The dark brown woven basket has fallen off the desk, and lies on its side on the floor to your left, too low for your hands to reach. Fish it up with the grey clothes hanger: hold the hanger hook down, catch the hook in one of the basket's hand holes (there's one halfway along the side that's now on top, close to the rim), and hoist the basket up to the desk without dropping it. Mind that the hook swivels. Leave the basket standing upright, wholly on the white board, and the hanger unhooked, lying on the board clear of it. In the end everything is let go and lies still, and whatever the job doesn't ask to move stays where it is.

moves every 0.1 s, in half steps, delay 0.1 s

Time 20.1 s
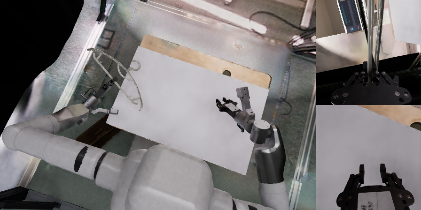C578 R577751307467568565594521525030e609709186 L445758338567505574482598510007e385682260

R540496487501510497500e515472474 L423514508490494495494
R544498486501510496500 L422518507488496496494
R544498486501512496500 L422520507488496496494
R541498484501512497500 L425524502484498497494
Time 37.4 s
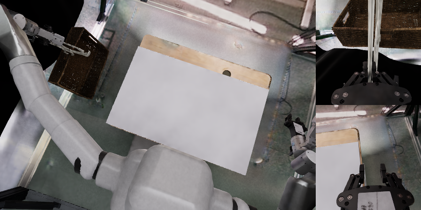C578 R652735284532561572590503457030e602703163 L376732378512596523462526411007e402669292

L543460530501504504494
L544454532500504506494
L547444535500504506494
L550436536502504508494
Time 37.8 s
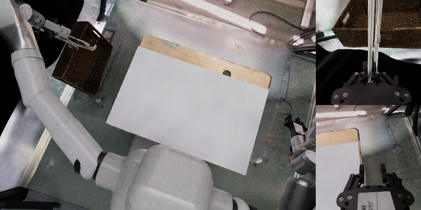C578 R652735284532561572590503457030e602703163 L386724384511597523460526412007e405663295

L549430534502504508494e524448515
L552430531504504505494
L548428531505504509494
L551428527504504507494
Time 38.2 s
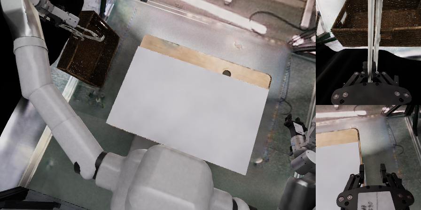C578 R652735284532561572590503457030e602703163 L397712391509597525457526414007e411654298

L559428525504506505494
L551426521504506507494
L549430515506504506494
L552434512506504506494
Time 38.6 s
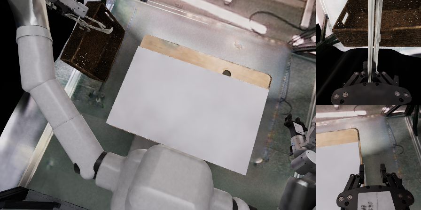C578 R652735284532561572590503457030e602703163 L409699395508596526453527416007e417644300

L559440508505506503494
L559444506505506503494
L556450503505504503494
L559452500504504501494
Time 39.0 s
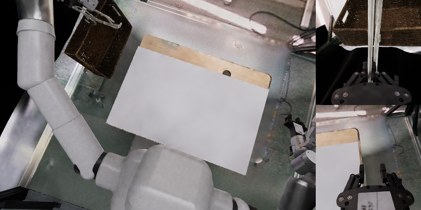C578 R652735284532561572590503457030e602703163 L421689396507596529450528418007e419637299

L561454495504504501494
L562456490504504501494
L563460488504504501494
L566462485
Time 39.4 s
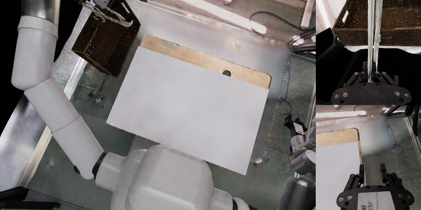C578 R652735284532561572590503457030e602703163 L433683394508595530448529420007e420631297

L564464483503504501494
L565468479
L563474475502502499494
L561476476
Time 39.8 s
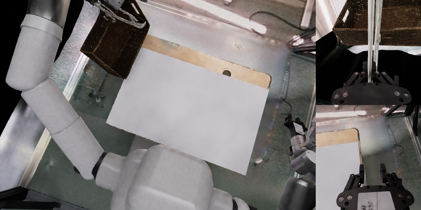C578 R652735284532561572590503457030e602703163 L446678390508595530447530421007e421626294

L562478471
L565480468501500497494
L561482469
L559486468499500498494
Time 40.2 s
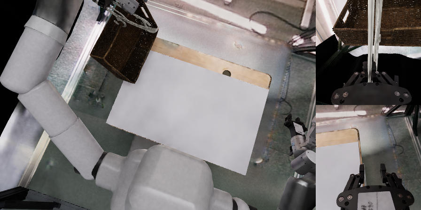C578 R652735284532561572590503457030e602703163 L459676384509595529447530420007e422623292

L562488465
L558488464
L557490462499500498494
L558490460
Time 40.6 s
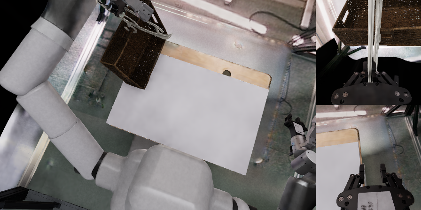C578 R652735284532561572590503457030e602703163 L470675376509596528448528419007e423620290

L555492463499498498494
L555492461
L554494459499498498494
L552494460499500496494
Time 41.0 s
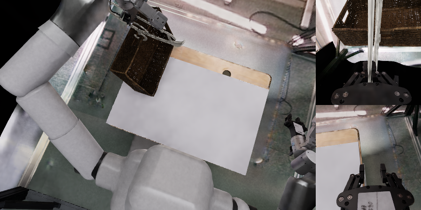C578 R652735284532561572590503457030e602703163 L481676367510596526450527418007e424618289

L550494460499498496494
L553494455
L550494458499498498494
L550494458499498496494
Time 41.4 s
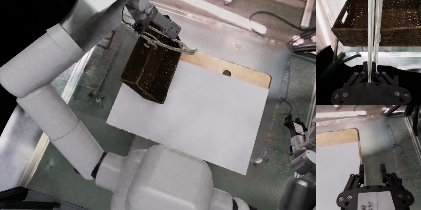C578 R652735284532561572590503457030e602703163 L491677358511597523452526416007e426616288

L551494456499498496494
L547494457e519478487
L546494455499500498494e520476485
L544494454499496498494
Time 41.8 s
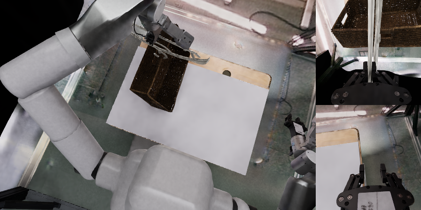C578 R652735284532561572590503457030e602703163 L501677348513597521454524415007e429613287

L543496457
L544494456499500496494
L547494451499498496494
L544494456
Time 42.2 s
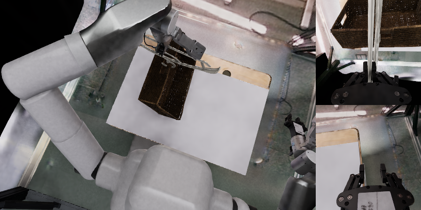C578 R652735284532561572590503457030e602703163 L509678338514597519456523413007e432611286

L544494456499500498494
L544494456499500496494
L544496454501500496494e521482487
L539498458501500496494e521484487
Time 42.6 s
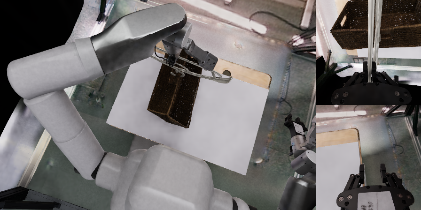C578 R652735284532561572590503457030e602703163 L518678328515597517457522412007e436609285

L525494475
L523492480
L522494482501498497494
L518494486
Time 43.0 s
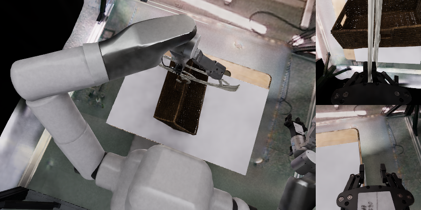C578 R652735284532561572590503457030e602703163 L523678322516597516458522412007e439607284

L515494489
L513496489
L514496491
L511494496
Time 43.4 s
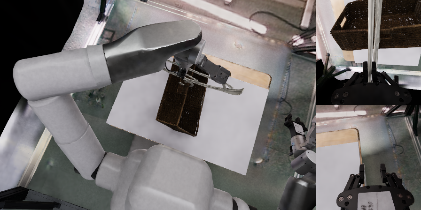C578 R652735284532561572590503457030e602703163 L525678319516597517459522412007e440607284

L511494494
L511496494
L513496494501500497494
L508496498
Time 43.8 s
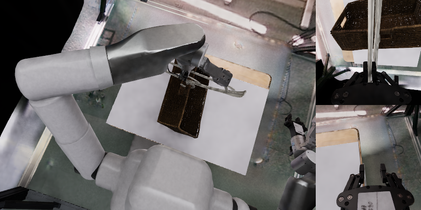C578 R652735284532561572590503457030e602703163 L527678317516597517459522412007e441606283

L505494503e502494493
L504494505e502494493
L502492508
L502492508
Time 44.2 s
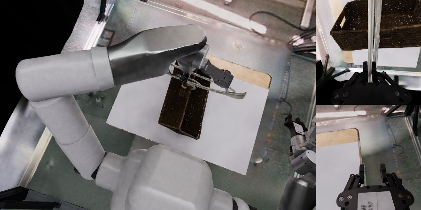C578 R652735284532561572590503457030e602703163 L527679316516597516458521412007e442606283

L502492508
L502494506
L501496504
hold
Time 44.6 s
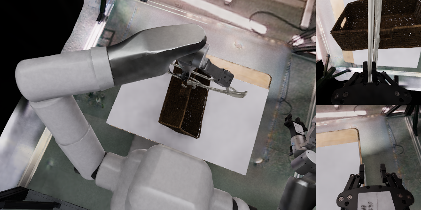C578 R652735284532561572590503457030e602703163 L528678316517597517459522412007e442606283

hold
hold
hold
hold
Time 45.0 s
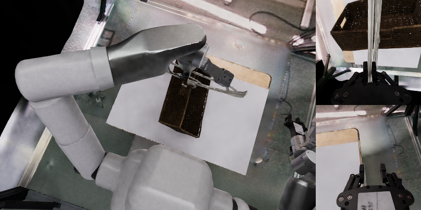C578 R652735284532561572590503457030e602703163 L528678317517597517459523412007e441606283

hold
hold
hold
hold
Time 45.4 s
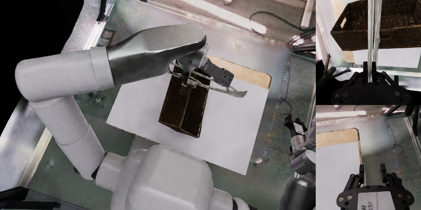C578 R652735284532561572590503457030e602703163 L528678317517597517459523412007e441606283

hold
hold
hold
hold
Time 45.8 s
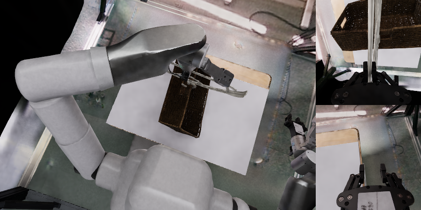C578 R652735284532561572590503457030e602703163 L528678317517597517459523412007e441606283

hold
hold
hold
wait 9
L487522494
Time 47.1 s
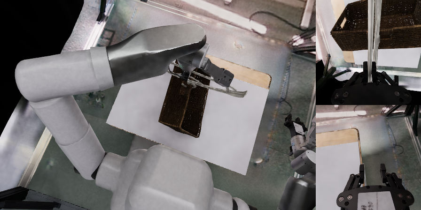C578 R652735284532561572590503457030e602703163 L528678317517597517459523412006e441606283

L473544490
L477552487
L491544490
L479528501
